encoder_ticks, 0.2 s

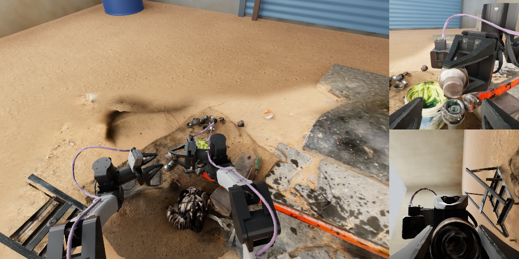R joints 15 114 71 40 -74 89, 413 74 294, 3 100 -1, -3 -1 -100, 38. L joints 14 89 42 46 72 0, 379 130 302, 52 -85 -1, -85 -52 2, 50. Camera -44 -39 925, 69 4 -73, 4 -100 -2
2215,3346,2859,2503,1207,3064,38,2208,3061,2523,2567,2872,2053,50

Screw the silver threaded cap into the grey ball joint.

2214,3342,2859,2501,1209,3063,0,2208,3061,2523,2567,2872,2053,50
